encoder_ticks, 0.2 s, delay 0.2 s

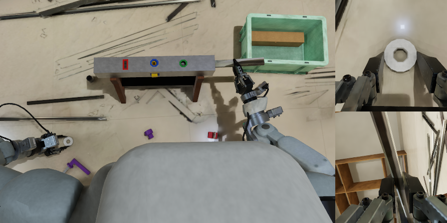R joints -75 39 -14 91 138 11 -46, 431 -224 271, 95 32 0, -3 8 -100, 13. L joints 27 -25 97 -54 -40 -42 12, 163 476 11, 17 -48 -86, -95 -32 0, 41. Camera 101 26 1196, 16 0 -99, -2 -100 0
1198,2492,1883,3081,3624,2174,1526,13,2360,1766,3149,1430,1587,1565,2180,41

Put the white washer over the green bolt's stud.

1198,2492,1883,3081,3624,2174,1526,0,2207,1826,3133,1335,1522,1644,2478,0
